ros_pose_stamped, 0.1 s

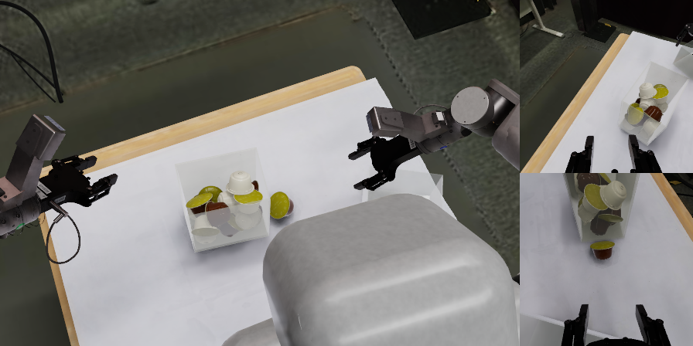R 390 -256 131, 18 67 -72, 97 -26 0, 57. L 471 195 306, 39 -72 -57, -88 -47 0, 42. Camera -42 119 1208, 41 -16 -90, -37 -93 0
right_pose: {position: {x: 0.3899, y: -0.2559, z: 0.1314}, orientation: {x: -0.736, y: -0.563, z: -0.298, w: 0.229}}
right_gripper: {position: 0.0569}
left_pose: {position: {x: 0.4712, y: 0.1947, z: 0.3056}, orientation: {x: 0.760, y: -0.457, z: 0.397, w: 0.237}}
left_gripper: {position: 0.0421}

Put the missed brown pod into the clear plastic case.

right_pose: {position: {x: 0.4016, y: -0.2027, z: 0.1052}, orientation: {x: -0.716, y: -0.586, z: -0.292, w: 0.241}}
right_gripper: {position: 0.0656}
left_pose: {position: {x: 0.4712, y: 0.1947, z: 0.3056}, orientation: {x: 0.761, y: -0.456, z: 0.397, w: 0.236}}
left_gripper: {position: 0.0423}
